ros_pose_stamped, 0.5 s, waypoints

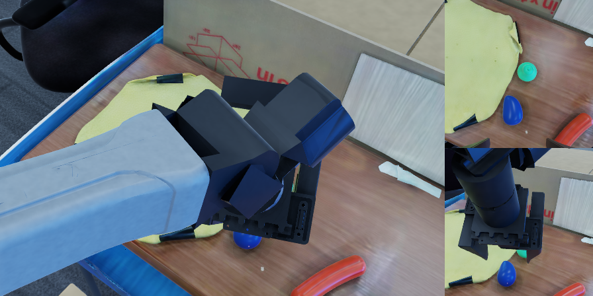R 226 -37 100, 48 19 -86, 41 -91 3, 73. Camera 0 -162 591, 48 36 -80, 61 -80 0
pose: {position: {x: 0.2259, y: -0.0366, z: 0.1004}, orientation: {x: -0.941, y: -0.206, z: -0.264, w: 0.044}}
gripper: {position: 0.0732}

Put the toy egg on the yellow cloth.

pose: {position: {x: 0.2174, y: -0.0331, z: 0.0858}, orientation: {x: -0.947, y: -0.200, z: -0.245, w: 0.058}}
